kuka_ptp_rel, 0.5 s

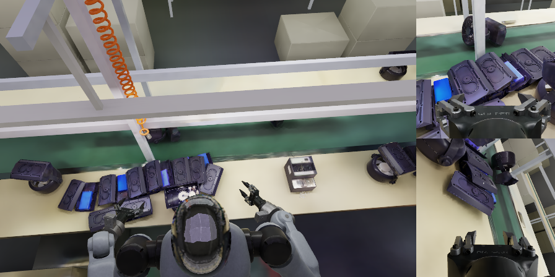R joints -116 54 40 125 -37 11 -17, 342 -211 117, 78 46 -43, 56 -21 80, 53. L joints 129 -72 -74 -135 -28 30 32, 296 343 168, 78 -22 -58, -26 -97 2, 102. Camera -105 -18 1390, 51 -2 -86, -7 -100 -2

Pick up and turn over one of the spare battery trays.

R: PTP_REL {A1 15.03, A2 -7.76, A3 -11.04, A4 -10.32, A5 -20.16, A6 15.13, A7 8.99}
R: GRIP(52.1)
